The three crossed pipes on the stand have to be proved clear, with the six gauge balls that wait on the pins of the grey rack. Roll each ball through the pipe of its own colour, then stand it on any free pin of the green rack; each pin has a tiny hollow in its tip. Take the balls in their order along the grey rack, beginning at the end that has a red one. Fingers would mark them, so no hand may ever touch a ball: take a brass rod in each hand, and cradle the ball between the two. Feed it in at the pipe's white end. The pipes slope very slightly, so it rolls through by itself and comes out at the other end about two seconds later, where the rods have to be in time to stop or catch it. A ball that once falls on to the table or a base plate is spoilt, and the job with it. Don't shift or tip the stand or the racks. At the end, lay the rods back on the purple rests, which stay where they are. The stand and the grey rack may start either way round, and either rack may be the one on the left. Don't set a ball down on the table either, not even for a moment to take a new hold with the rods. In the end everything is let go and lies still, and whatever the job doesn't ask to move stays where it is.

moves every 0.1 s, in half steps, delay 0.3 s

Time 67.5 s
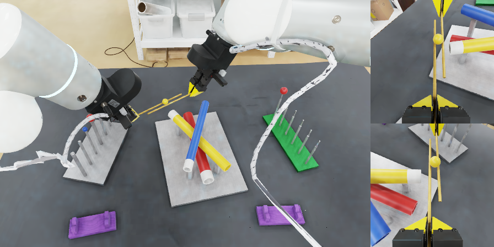C548 R506624388453587485445484582003e603537296 L468624367531586539556517419003e370523266

R503524500 L501522504
R503522498 L502520503
R502518499 L501514502
R502516499 L500514503
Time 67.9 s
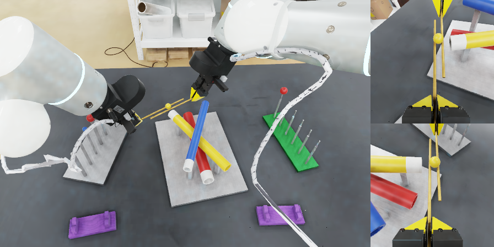C548 R507629389453587485445484582003e603539297 L469629367531587539556516419003e371526269

R500518500 L500514503
R500516500 L498514501
R499510498 L498508501
R497502500 L498504501
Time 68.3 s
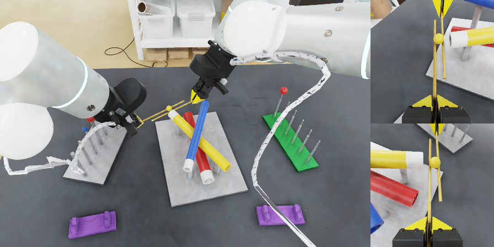C548 R507631389453587485445485582003e603540297 L470631367531587539556516419003e372527271

hold
hold
hold
hold
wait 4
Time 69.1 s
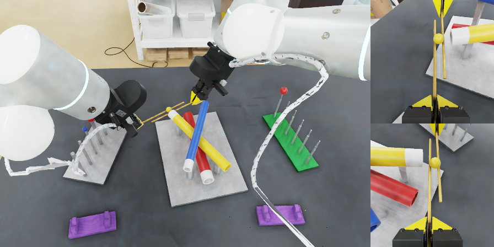C548 R507632389453587485445485582003e603540298 L470633368531587539556516419003e372527271

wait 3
R499500498 L499500498
R498500497 L498498497
R498500497 L496498495
L498496494
R499500498 L501494494
L502492493
L505488493
L505488493
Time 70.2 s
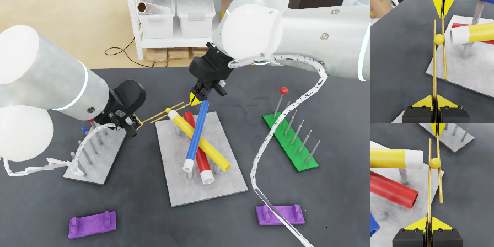C548 R507632388454587485444485582003e603540298 L469632367531587539556516419003e371527271

L505488493
L505486496
L505484496
L508460497
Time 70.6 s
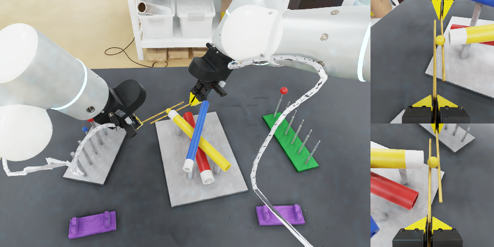C548 R506632388454587485444485582003e603540298 L469631367531587539556516419003e371526270

L509436493
L519424482500502497497
L528430471
L538458455498502497497
